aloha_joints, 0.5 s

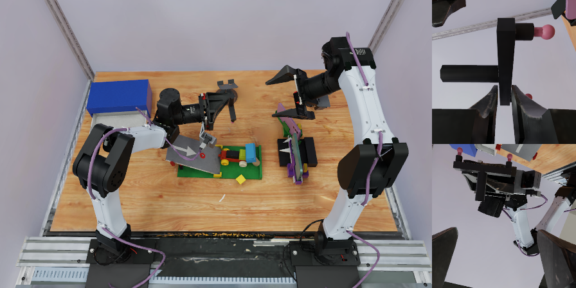R joints 2 104 113 -85 -46 82, 347 -141 314, 13 73 -67, -93 -14 -33, 90. L joints -25 108 60 46 56 105, 411 -16 239, 17 -99 -1, 23 5 -97, 12. Camera -196 -4 958, 52 2 -85, 1 -100 -2
[-0.433, 1.877, 1.040, 0.810, 0.971, 1.832, 0.13, 0.039, 1.816, 1.967, -1.476, -0.811, 1.432, 0.99]

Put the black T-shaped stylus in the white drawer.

[-0.337, 1.555, 0.910, 0.251, 0.853, 1.878, 0.00, 0.009, 1.771, 1.910, -1.450, -0.842, 1.381, 1.00]
